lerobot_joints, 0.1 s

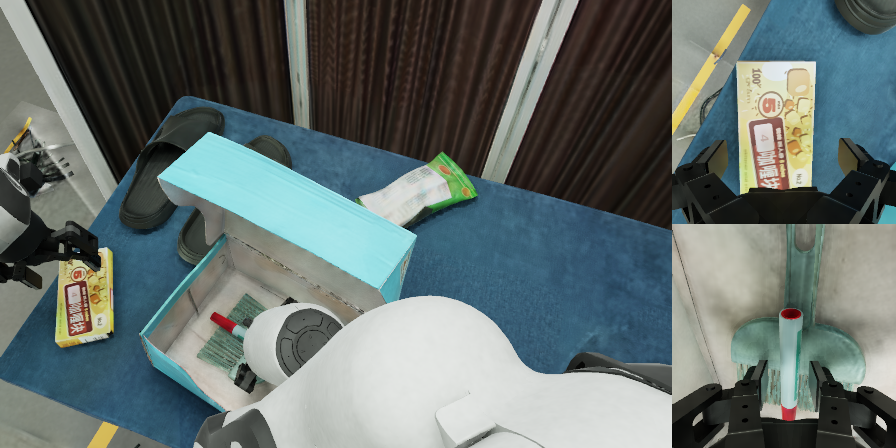R joints 41 31 12 -136 4 192 95, 352 223 37, 21 39 -90, -98 11 -19, 32. L joints 7 8 34 -150 -36 151 -9, 315 523 71, 12 -17 -98, 60 -77 20, 85. Camera 109 -9 859, 48 23 -84, 43 -90 0
{"right_j1.pos": 41.0, "right_j2.pos": 30.7, "right_j3.pos": 11.6, "right_j4.pos": -136.4, "right_j5.pos": 3.9, "right_j6.pos": 192.4, "right_j7.pos": 95.1, "right_grip.pos": 38, "left_j1.pos": 7.1, "left_j2.pos": 8.2, "left_j3.pos": 34.4, "left_j4.pos": -149.9, "left_j5.pos": -35.6, "left_j6.pos": 150.9, "left_j7.pos": -9.2, "left_grip.pos": 100}

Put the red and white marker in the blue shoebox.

{"right_j1.pos": 41.1, "right_j2.pos": 29.7, "right_j3.pos": 11.7, "right_j4.pos": -136.9, "right_j5.pos": 4.2, "right_j6.pos": 191.5, "right_j7.pos": 95.3, "right_grip.pos": 38, "left_j1.pos": 7.1, "left_j2.pos": 8.2, "left_j3.pos": 34.4, "left_j4.pos": -149.9, "left_j5.pos": -35.6, "left_j6.pos": 150.9, "left_j7.pos": -9.2, "left_grip.pos": 100}
